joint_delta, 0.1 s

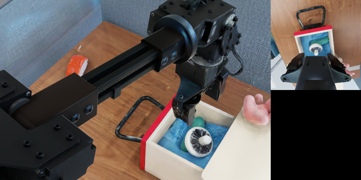R joints -4 18 -7 2 79 -89, 360 -33 150, 1 0 -100, 99 -11 1, 56. Camera 28 -172 594, 52 39 -76, 60 -80 0

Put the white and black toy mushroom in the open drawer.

R503498496499504496501
